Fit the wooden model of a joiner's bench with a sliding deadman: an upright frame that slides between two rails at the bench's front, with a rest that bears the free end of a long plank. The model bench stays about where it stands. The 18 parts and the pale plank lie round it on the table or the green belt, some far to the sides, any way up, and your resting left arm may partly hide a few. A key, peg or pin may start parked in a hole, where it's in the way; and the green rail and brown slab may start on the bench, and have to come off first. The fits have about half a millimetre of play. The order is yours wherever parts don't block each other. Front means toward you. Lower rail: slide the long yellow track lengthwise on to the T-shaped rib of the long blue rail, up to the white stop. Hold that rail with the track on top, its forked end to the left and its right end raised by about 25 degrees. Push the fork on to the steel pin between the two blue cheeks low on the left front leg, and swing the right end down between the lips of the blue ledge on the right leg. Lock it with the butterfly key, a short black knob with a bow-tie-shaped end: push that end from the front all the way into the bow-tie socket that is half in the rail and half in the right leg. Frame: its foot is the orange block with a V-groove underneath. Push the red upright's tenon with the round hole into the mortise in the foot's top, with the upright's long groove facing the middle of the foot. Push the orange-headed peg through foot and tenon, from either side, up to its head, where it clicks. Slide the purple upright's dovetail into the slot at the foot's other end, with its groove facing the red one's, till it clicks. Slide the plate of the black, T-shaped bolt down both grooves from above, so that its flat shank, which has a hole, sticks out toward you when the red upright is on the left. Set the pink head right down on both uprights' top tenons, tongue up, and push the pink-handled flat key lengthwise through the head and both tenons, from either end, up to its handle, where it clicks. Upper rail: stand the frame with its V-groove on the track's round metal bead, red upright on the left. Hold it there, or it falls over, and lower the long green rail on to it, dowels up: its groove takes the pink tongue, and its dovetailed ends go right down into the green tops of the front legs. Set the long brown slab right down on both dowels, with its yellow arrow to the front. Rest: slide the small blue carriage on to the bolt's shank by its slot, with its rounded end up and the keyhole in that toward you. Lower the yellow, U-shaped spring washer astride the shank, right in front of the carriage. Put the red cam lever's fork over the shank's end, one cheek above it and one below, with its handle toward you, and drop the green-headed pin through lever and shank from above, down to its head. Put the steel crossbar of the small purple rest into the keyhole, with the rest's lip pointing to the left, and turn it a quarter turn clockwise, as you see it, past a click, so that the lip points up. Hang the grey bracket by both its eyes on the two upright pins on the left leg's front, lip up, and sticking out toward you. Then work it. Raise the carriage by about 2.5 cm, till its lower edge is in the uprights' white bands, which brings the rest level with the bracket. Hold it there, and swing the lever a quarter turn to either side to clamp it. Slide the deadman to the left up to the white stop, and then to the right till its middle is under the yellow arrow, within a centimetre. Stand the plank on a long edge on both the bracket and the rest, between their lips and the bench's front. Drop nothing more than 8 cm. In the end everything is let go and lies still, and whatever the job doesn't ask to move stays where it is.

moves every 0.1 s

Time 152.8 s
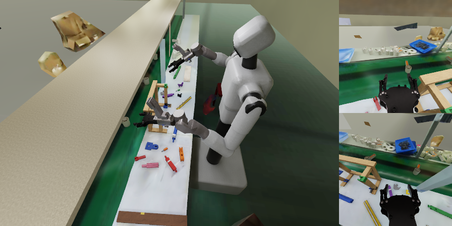C546 R503667536420560492489498599070e628659551 L457670400410530531531496595071e584691365

R511510505500503495500 L508504488499502496500
R523519510500507490500 L516509477498504491500
R536530514499510484500 L524512457497506487500
R545538518500512480500e525466514 L531515448497508484500
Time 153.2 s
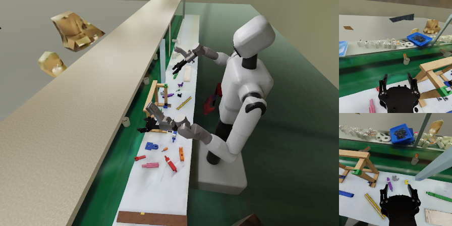C546 R513676541431572500501501600070e631657552 L465675391419544539539492592071e586687353

R551543524502513477500e523463514 L532516439495507483500
R552544522501514477500 L533517441495507482500
R544537518501512481500 L533520437493507481500e520436416
R535530515501509485500 L533521437492508481500
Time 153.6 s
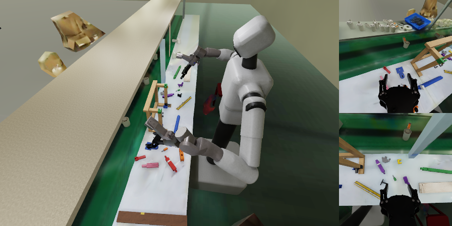C546 R532692549456589511518497598070e638647555 L479681369439565546548484586071e592668323

R524521511500506489500e506473508 L533521440494508481500
R516514508500504493500e504473508 L534521441494508481500
R509508505501501496500 L535521441494508481500e510427469
R505504501 L535521441495508481500e502436480
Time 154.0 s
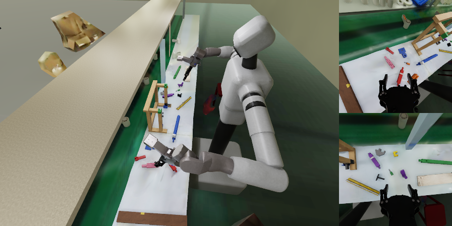C546 R538696551464592513523495597070e639640557 L492688350462579548554477581071e597643307

L530521450495507483500
Re500489503 L525517459496505486500
Re499487504 L516510474498503490500
L509506482499502494500
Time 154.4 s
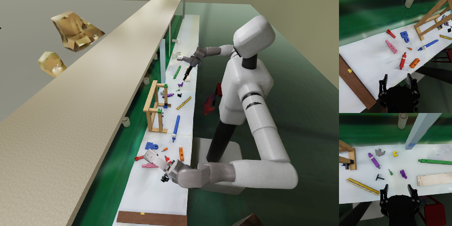C546 R538696552464592513523495597070e639637558 L503694333483587547556469577071e595630304

L504503491499501498500
L501501496
hold
hold
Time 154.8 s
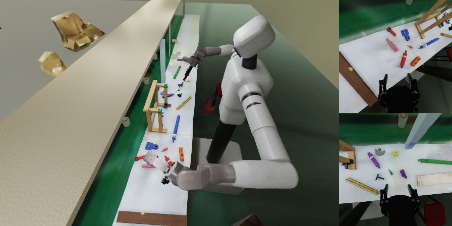C546 R538696551464592513523495597070e639637558 L503694331484587546556469577071e595630304

hold
hold
L504503513499506504460
L508505525498511508460
L513508542498517512470
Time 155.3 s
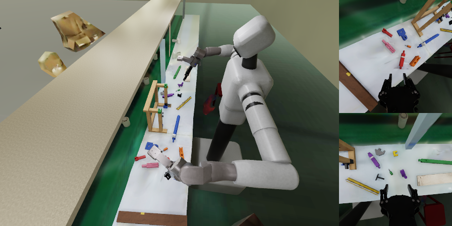C546 R538696551464592513523495597070e639637558 L505696338482587546566476571036e598633305

L516510552498521516489
L518511558498523517500
L518511559497523517500e517507503
L517512560497523516500e509501501
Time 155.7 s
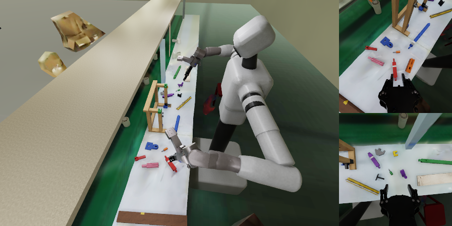C546 R538696551464592513523495597070e639637558 L511700360475584548588499547030e605639306

L517513561497524516500
L514513563497524516500
L512512564497523515500
L509511565497523515500
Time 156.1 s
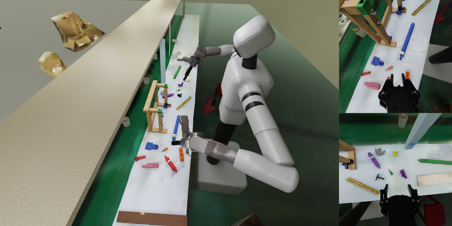C546 R538696551464592513523495597070e639637558 L514705386471580553596524516030e598633306

L508511564496524515500
L508513562495524515500
L506517561492525517500e400438542
L512519569493526515500
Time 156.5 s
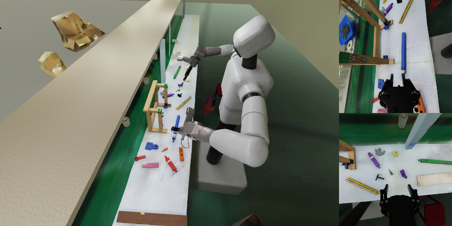C546 R538696551464592513523495597070e639637558 L513708410469576558587547484030e565609314

L510515568496524513500
L504513565496524515500e458535528
L500509562498524516500e480560512
L501504536501512507500
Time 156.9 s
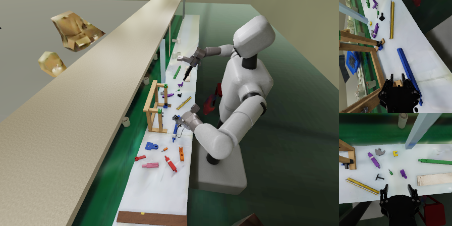C546 R538696551464592513523495597070e639637558 L515711435473573564564562456030e549619325

L501502511
hold
hold
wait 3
L502490500
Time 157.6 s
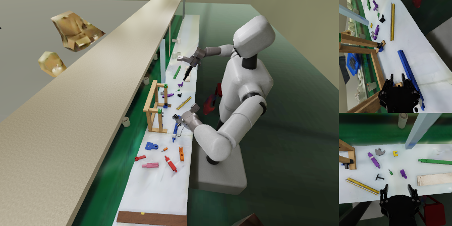C546 R538696551464592513523495597070e639637558 L515712436474572564565562456030e549622325

L504480500
L505472501
L505472500e505478496
L503483500e501482500
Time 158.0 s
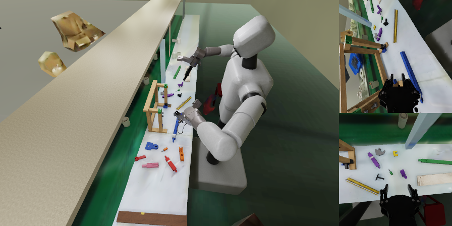C546 R538696551464592513523495597070e639637558 L517703435474572564565562457030e551617323

L501494500
hold
hold
hold
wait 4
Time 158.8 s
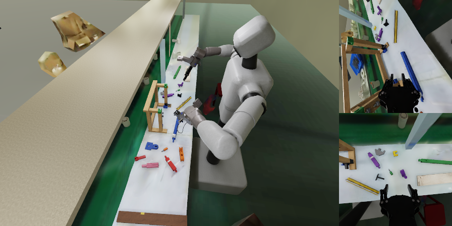C546 R538696551464592513523495597070e640637558 L517702436474572564565562456030e551615323

R495504490499497506460
R490507480499493512460
R488512466497488517470
R485513459496485521489e531511481
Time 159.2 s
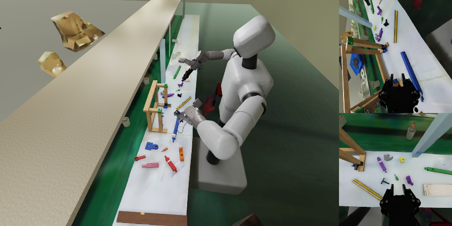C546 R531698543444582506510499600030e647643553 L517702436474572564565562456030e551615323

R488513459497481521500e530498485
R496515464499479517500
R499513470501479514500
R499511475502478513500
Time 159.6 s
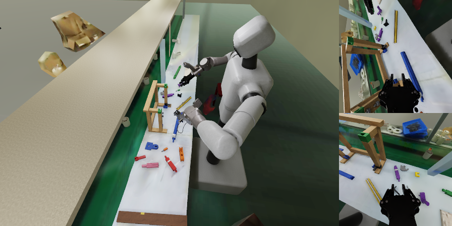C546 R527700528424563485478497597028e654641550 L517702436474572564565562456030e551615323

R499508479503477513500
R499507482505477513500
R499506482505477513500
R498504482505476513500
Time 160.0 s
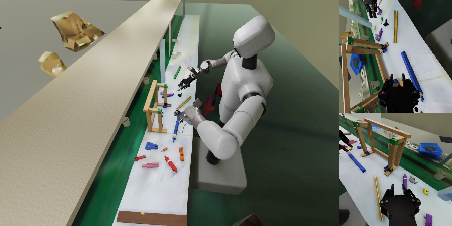C546 R526701518422548460447483583028e651637553 L517702436474572564565562456030e551615323

R497503484506476512500
R496502485506476513500
R495502485508476512500
R495504486510476511500e451477519
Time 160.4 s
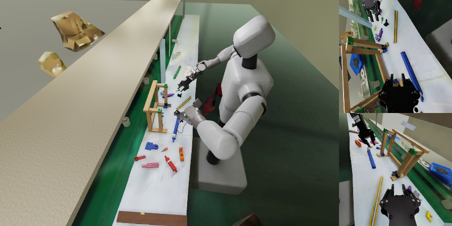C546 R525701510433539437426464557028e636631559 L517702436474572564565562456030e551615323

R493502486512476511500e420444519
R492502488513477510500
R498510483516474507500
R498512486517476507500
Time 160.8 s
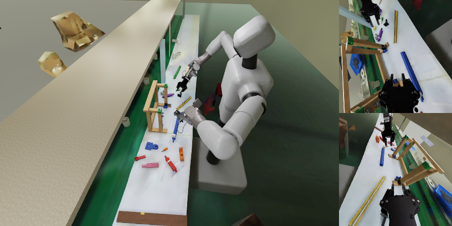C546 R522701504451543424419444521028e608614563 L517702436474572564565562456029e551615323

R493507487518478507500
R491505487518479508500
R490505489519480508500
R489505491521482507500e485496495
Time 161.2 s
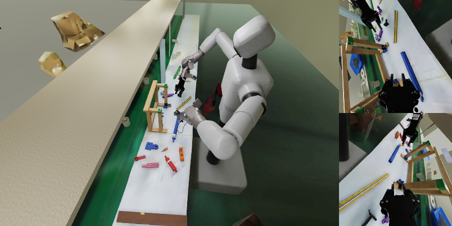C546 R520705499469561427426437479028e596609559 L517702436474572564565562456029e551615323

R489504491522482507500e488497496
R488502488520483508500
R489504488521483507500
R489504489523483506500
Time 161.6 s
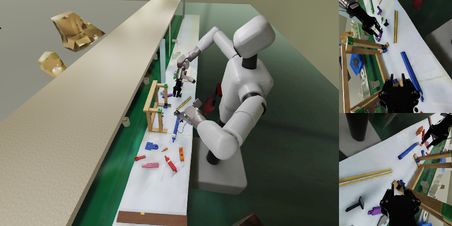C546 R516708496479580443441443442028e589607556 L517702436474572564565562456029e551615323

R488504490524484507500e484502493
R488504489523485507500e490517499
R490504487522485506500
R491506488522485506500
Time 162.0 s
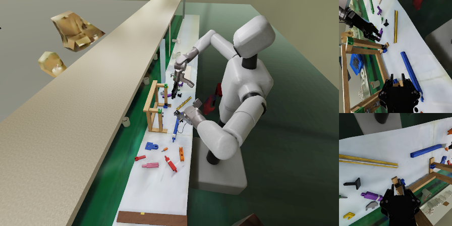C546 R511710494481594472463467413028e583612554 L517702436474572564565562456029e551615323

R492505487520485508500
R498504489509492505500
R503503491
hold
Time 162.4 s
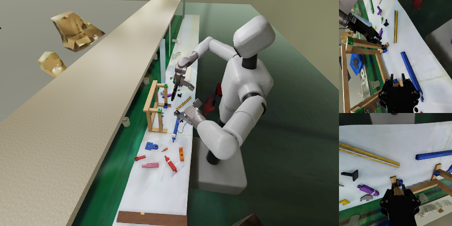C546 R510711491478596482474476406028e582622554 L517702436474572564565562456029e551615323

hold
hold
R503489511501503501500
R507479522503505502500
R510464535505508504500
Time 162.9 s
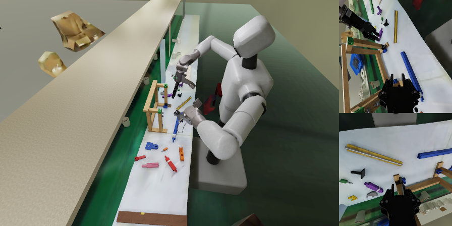C546 R513706497476596487470480407028e587620557 L517702436474572564565562456029e551615323

R513455543507509505500e540474515
R514450546507510506500e545476514
R514449548508510506500
R514449546507510506500
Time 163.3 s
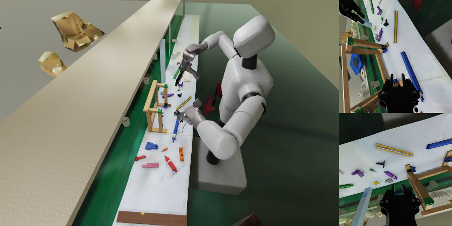C546 R519687516469595502459488410028e603614562 L517702436474572564565562456029e551615323

R514450545506509507500
R514450545506510507500
R515450545506510506500
R515450543506510506500
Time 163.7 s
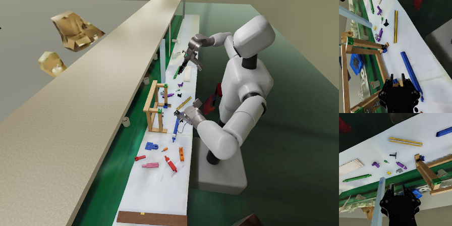C546 R525672531465593513449493414028e617615563 L517702436474572564565562456029e551615323

R520441552507512507500e549455490
R528434552504517509500e560457486
R536427552500522511500e575450478
R534455522491520510500e567458479
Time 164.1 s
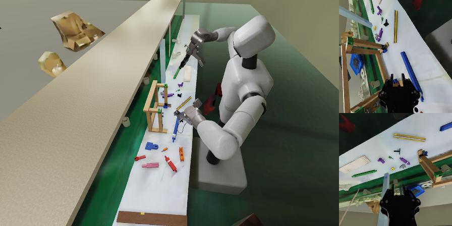C546 R528662536463591518445494417028e623606562 L517702436474572564565562456029e551615323

R529482493483518508500e556470483
R521510468479513506500e536489491
R508529451480506503500e509508500
R497539447486496499500
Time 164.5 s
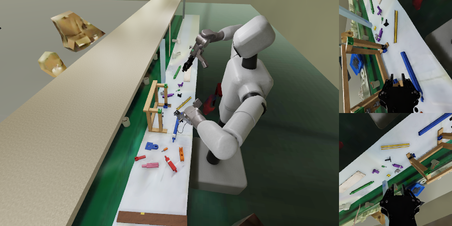C546 R533665526459591504436474428028e633602559 L517702436474572564565562456029e551615323

R492544447489492497500
R489548447492490496500e453483500
R485553448495488495500e438451489
R479563451503482493500e410444477
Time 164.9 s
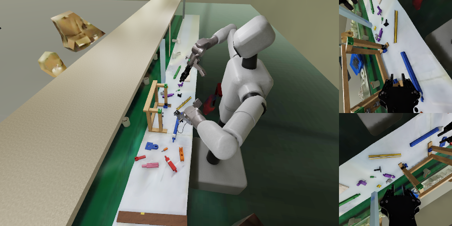C546 R526680507460591490445468423028e615602560 L517702436474572564565562456029e551615323

R473569450507477492500e394473473
R469570455513473492500e397527480
R465568461517471492500e417597489
R469558471512474497500e449603495
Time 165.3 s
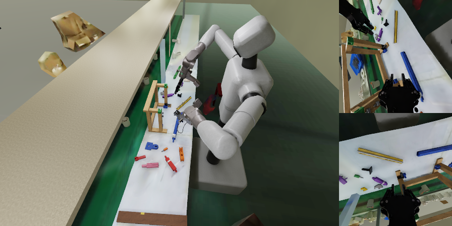C546 R517697497468595494466483407028e588602555 L517702436474572564565562456029e551615323

R479543481506483498500e472581497
R490529491502493498500e488552497
R501516495
R500503499
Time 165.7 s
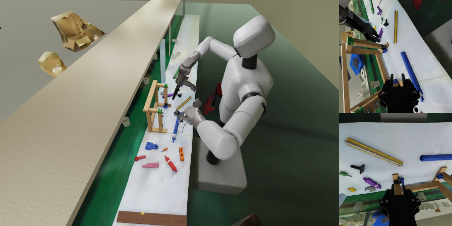C546 R512707492471595495480489403028e581622554 L517702436474572564565562456029e551615323

hold
hold
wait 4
R505493511501500500500
R510485522502501500500
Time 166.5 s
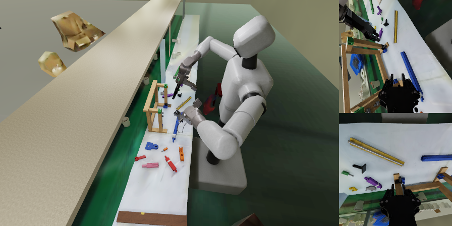C546 R513706495471596496480490403028e584621555 L517702436474572564565562456029e551615323

R516475539503503499500
R520468548504503499500e541475516
R520465552504504500500e546476514
R519463553504504500500
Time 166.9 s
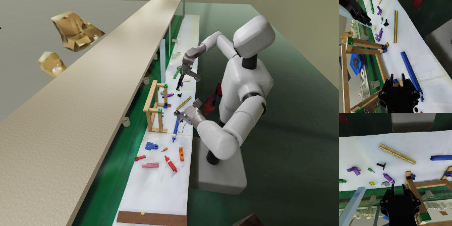C546 R520696510474596501477495403028e597615561 L517702436474572564565562456029e551615323

R521466554504506500500
R522470553504507500500
R524476553504507499500
R525480555503508499500
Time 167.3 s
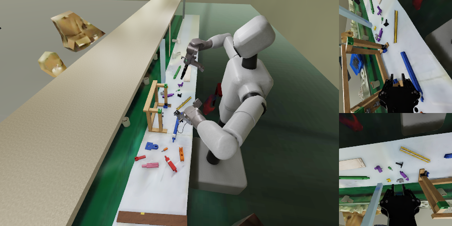C546 R532684535477597511469503405028e617618563 L517702436474572564565562456029e551615323

R521489551503510497500
R516492533502509499500e520487498
R524493537504511496500e519439492
R537500550506514492500e520416487
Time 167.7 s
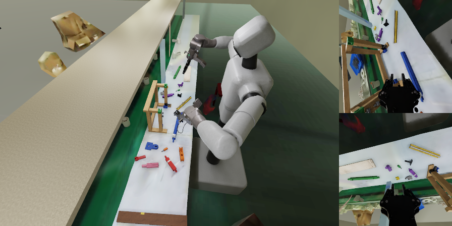C546 R536681548474596513462502408028e628623563 L517702436474572564565562456029e551615323

R545507564507519489500e516403483
R533521537501517490500e500407487
R519532505495513492500e484412492
R502534473492505496500e476423497
